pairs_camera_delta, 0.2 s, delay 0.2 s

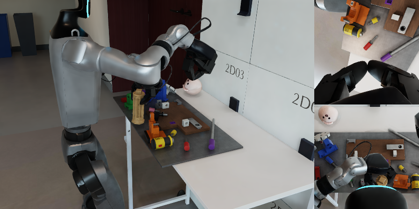R 113 -76 906, -19 95 26, 77 -1 63, 0, tips -13 84 121, -12 91 121, -50 44 58. L -66 -14 1022, -41 91 5, 63 33 -70, 34, tips 10 63 124, 12 105 131, 46 41 54. Camera 514, 1 -92 -40

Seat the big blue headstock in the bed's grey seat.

R: position x=+0 y=+0 z=+0 thumb thumb_x=+0 thumb_y=+0 thumb_z=+0 index index_x=+0 index_y=+0 index_z=+0 | L: position x=-7 y=-8 z=-1 rotation rx=+1.2 ry=-17.9 rz=-9.9 grip=-34
